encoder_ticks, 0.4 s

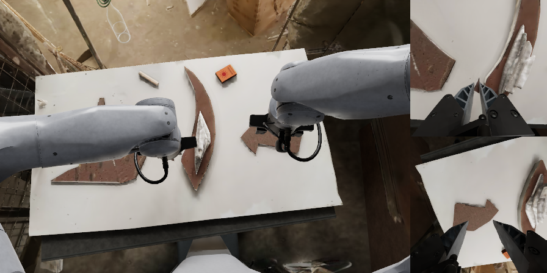R joints 30 -66 -70 -111 -1 -12 31, 328 -183 122, -2 -2 -100, 15 99 -2, 50. L joints 13 -55 24 -107 -157 6 65, 298 85 65, -1 3 -100, 9 -100 -3, 10. Camera 149 3 847, 24 -2 -97, -6 -100 0
2390,1303,1253,784,2034,1906,2397,50,2190,1427,2322,829,260,2116,2790,10

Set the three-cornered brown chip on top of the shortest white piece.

2390,1303,1253,784,2034,1906,2397,50,2150,1251,2261,965,201,2250,2831,7
